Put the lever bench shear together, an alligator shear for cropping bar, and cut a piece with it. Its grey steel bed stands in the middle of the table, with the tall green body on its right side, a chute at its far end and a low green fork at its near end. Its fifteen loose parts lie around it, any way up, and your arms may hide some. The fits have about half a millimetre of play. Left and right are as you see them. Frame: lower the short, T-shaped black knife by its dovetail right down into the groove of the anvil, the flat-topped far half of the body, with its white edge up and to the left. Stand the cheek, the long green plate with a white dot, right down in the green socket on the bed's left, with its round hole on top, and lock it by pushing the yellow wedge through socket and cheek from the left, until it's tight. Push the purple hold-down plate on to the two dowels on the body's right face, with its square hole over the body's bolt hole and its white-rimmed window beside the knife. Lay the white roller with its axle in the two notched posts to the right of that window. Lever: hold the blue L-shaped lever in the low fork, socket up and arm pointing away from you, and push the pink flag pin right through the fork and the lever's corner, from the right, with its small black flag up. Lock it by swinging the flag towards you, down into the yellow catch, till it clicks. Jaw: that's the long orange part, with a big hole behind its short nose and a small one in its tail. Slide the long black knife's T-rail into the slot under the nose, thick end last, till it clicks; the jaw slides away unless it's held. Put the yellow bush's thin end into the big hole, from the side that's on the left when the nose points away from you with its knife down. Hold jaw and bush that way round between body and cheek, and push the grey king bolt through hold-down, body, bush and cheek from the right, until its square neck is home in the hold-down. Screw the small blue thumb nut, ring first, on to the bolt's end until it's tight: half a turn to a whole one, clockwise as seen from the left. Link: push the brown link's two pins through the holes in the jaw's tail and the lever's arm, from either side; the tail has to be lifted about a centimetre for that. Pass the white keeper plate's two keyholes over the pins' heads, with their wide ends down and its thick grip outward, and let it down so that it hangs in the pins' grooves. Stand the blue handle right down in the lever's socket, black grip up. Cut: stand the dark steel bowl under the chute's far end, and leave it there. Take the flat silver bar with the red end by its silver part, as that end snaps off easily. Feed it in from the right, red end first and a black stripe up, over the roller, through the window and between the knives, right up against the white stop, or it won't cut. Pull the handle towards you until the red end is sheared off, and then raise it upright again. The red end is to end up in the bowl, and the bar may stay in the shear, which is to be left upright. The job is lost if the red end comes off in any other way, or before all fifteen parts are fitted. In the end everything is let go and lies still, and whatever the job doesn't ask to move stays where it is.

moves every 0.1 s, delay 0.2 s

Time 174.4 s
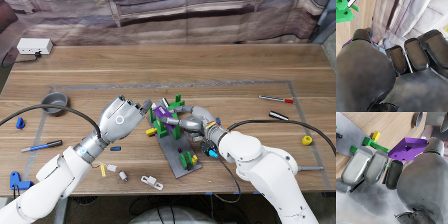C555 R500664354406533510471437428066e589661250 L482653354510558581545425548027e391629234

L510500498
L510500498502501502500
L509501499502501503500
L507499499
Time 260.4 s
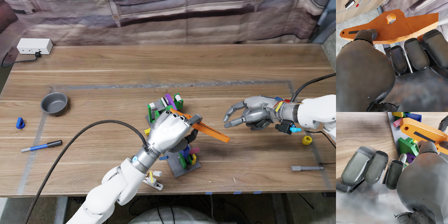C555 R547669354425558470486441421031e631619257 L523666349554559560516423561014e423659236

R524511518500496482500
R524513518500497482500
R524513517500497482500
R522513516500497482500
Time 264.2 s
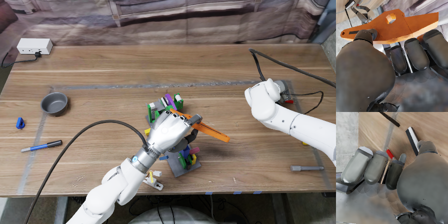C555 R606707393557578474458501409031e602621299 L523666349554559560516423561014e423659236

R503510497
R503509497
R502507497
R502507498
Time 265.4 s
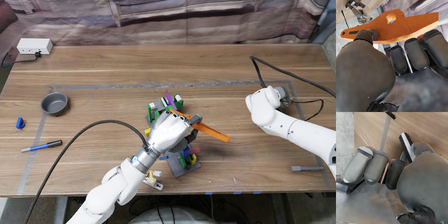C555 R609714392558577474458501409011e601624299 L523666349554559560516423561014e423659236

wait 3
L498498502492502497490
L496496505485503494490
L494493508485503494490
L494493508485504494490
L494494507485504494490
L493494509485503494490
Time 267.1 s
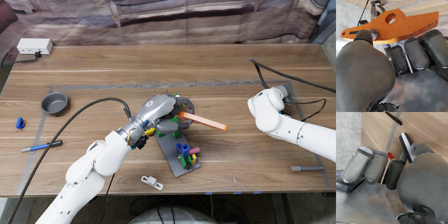C555 R607705389562577482464507407011e609621294 L518661354577563510511470595014e421657244

R472494482510485496492 L494495510484503494490
R471492484511485496492 L494494510484503494490
R471493483510485496492 L494494509484503494490
R472493483510485496492 L493494509484502494490
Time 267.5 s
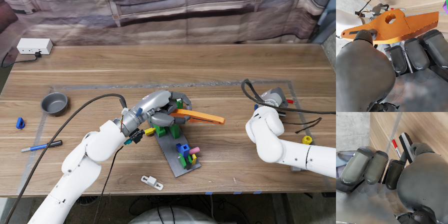C555 R598700384567574508485525404011e616621287 L516660356583555492515492599014e421657248

R472493484511485496492 L494494509484502493490
R472494483510486496492 L494495509484503493490
R472494483510486496492 L494495510484503494490
R471492484511486496492e503514480 L493495510484503494490
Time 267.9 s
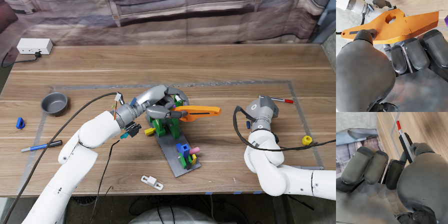C555 R588696379567567532505539408011e619623282 L515658358587543478519511598014e422656252

R471493484510486496492e502515479 L494494509483503493490
R471494484510487496492 L494495510483503493490
R470491485511486496492 L494494510484503494490
R469492486511486496492 L494494509484503494490
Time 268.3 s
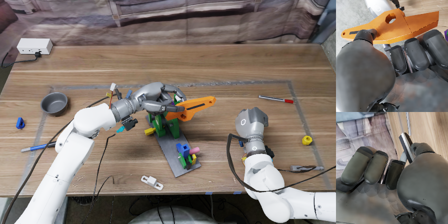C555 R576693372561556555526552419011e620627275 L512656360590526465526532591014e424655258

R470493486510487496492 L494494509484503494490
R482496491506492498492e498510487 L496497507490501496490
R482496492506492498492e498511486 L496496507491501496490
R475491491510490497492 L496495505487503494490
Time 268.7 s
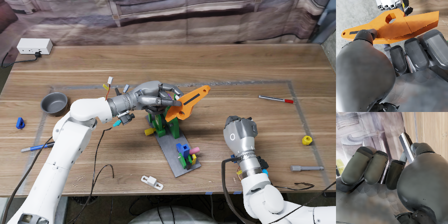C555 R562689365549542576545562436011e619632271 L510654363589507456535550579014e425654264

R480493493507492497492 L496496506490502496490
R481495493507492497492 L496496507490501496490
R473490491509489497492 L496495506487502495490
R477494492507492498492e496510490 L497497505490502496490
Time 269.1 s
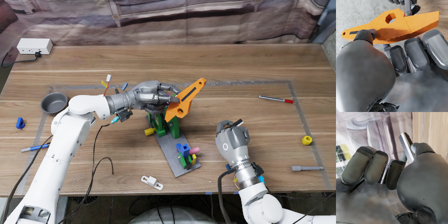C555 R555687361542534584553566447011e619635267 L509653364588496453540557571014e426652268

R479494493507492497492e496511489 L497496506490502496490
R474491492509490497492 L496496506487503495490
R478492494507492498492 L496496506490502496490
R477493493507492497492 L497496506490502496490
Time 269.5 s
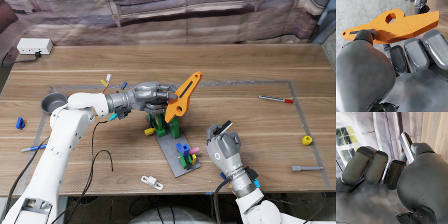C555 R545684357530523593562569463011e617638264 L508651366586482452547565560014e427651271

R471491491509490496492 L497496505487503494490
R475492493508491498492e493510494 L497497505489502495490
R477492494508491498492e493510493 L498497505489502496490
R474492493509491497492 L497496505487503495490
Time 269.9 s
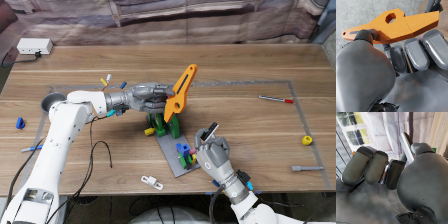C555 R534681352517511598570569480011e615641264 L506650368582467454554570547014e428648276

R475492494508492497492 L497496505490502496490
R475492494508492497492 L497496505490502496490
R471490494509490497492 L497496504488503495490
R473489495508491498492 L498496505489502495490
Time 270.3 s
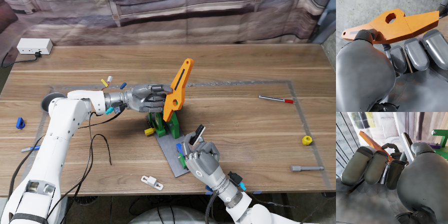C555 R522679348503498600574568499011e612644263 L504649369578454458561572533014e429645281

R474490495508492497492e492507499 L498496505489502496490
R473491494508491497492e491508498 L498497504489502496490
R477492496506493498492 L498497504491502496490
R484494499505495499492 L499497503493502497490
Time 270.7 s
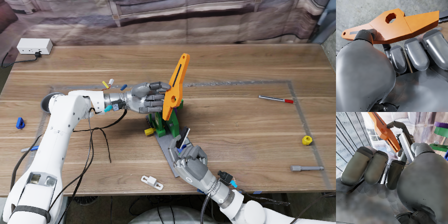C555 R510675343488487599575564517011e608647265 L503647371573442464567572519014e430643284

R486493502505495499492 L499498502496501498490
R488493504505496499492
R490493506504497499492e495503503
R491493505504497499492e496503501 Le495497501
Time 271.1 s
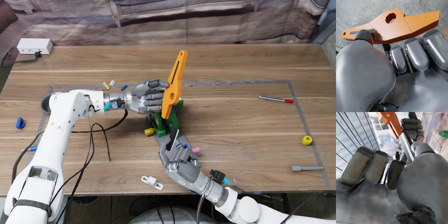C555 R503674342480482596574561527011e605648266 L502647372570437467570571512014e431641287

R495494505503498499492 Le494497501
R495495505502498499492 L500504500
R494495505503497499492
R493495505503497500492
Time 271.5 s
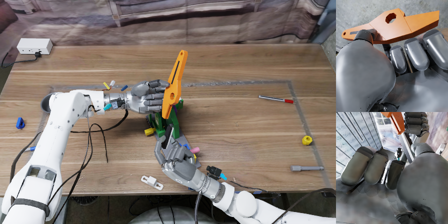C555 R500673342476478595574559533011e603649267 L503647372570436467570571512014e430640287

R495496504e495504499
R498496502e498503496
R501497502
R501497502
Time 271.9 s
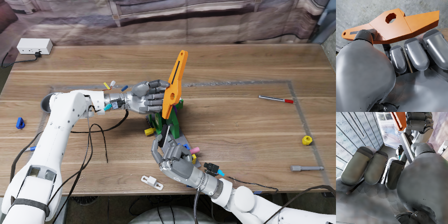C555 R497672343472476593573558537011e602650268 L503647372569436467570570512014e430640287

R500497502
R500498502
R500498502
R500498501
R500498501
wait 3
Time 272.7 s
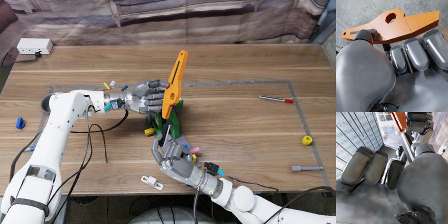C555 R497671343473476593573558536011e602650267 L503647372570436467570570512014e429640287

hold
R500497501
R499495502499501499492
R500494504
R499493503498501499492
R499496502
hold
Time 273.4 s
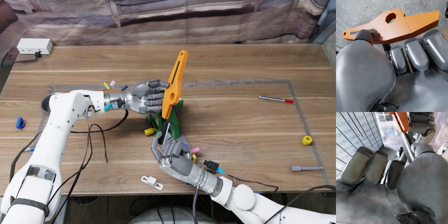C555 R497670344473477594574557535011e603649267 L503647372570436467570570512013e429640287

hold
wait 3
R501500501500499501492
R501500502501498502492
hold
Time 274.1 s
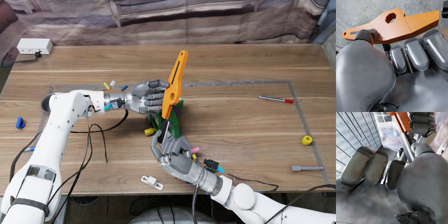C555 R497669345474478594574558534011e605648268 L503647372570436467570570512013e429640287

hold
hold
hold
hold
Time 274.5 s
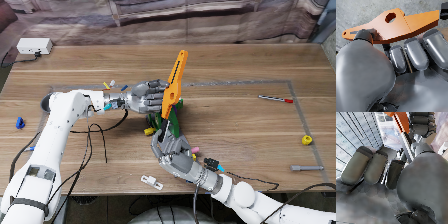C555 R497669345473477593573558536011e604648268 L503647372570436467570570512013e429640287

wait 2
R500499500
R500498500499500500492
R501497501
R501497502
R502496503
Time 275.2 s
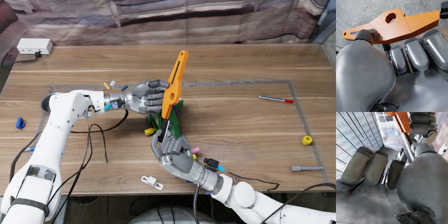C555 R497668345473478593573559535011e604648268 L503647372570436467570570512013e429640287

R502495504
R502495504
R503495504
R503495504e504499496
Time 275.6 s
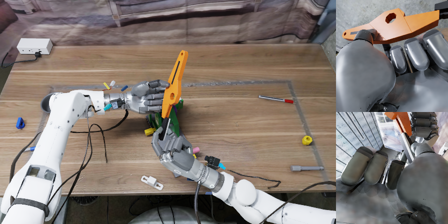C555 R498666346473478594573559535011e605647269 L503647372570436467570570512013e429640287

R502495504e503500496
R503495504
R503495504
R502496503
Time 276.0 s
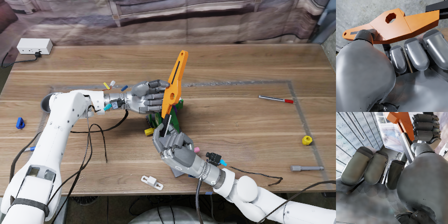C555 R498664348473478594573559535011e606647269 L503647372570436467570570512013e429640287

R503494505
R503494505
R503495504
R503495504
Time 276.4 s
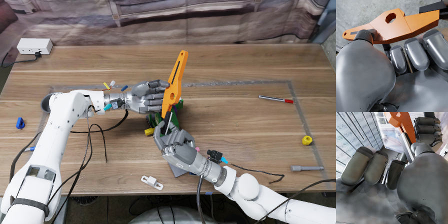C555 R499663349473478594573559535011e607646269 L503647372570436467570570512013e429640287

R503494505
R503494505
R503494505
R504493506
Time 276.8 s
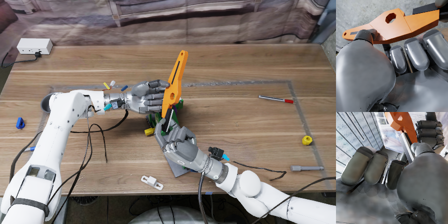C555 R500661351472478594573559535011e608645270 L503647372570436467570570512013e429640287

R504493506
R504492507
R504492507
R500500500500500500492
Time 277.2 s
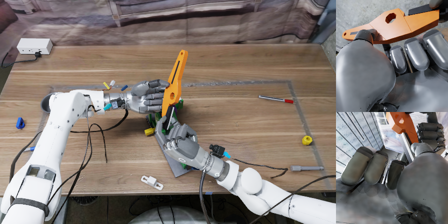C555 R500660352472478593573559536011e609643270 L503646372570436467570570512013e429640287

R500500500
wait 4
R500500500500500500524
R500500500500500500524
R500500500500500500516
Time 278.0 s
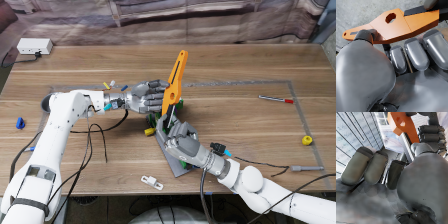C555 R501659353472478594573559535011e609643271 L503647372570436467570570512013e429640287

hold
hold
hold
hold
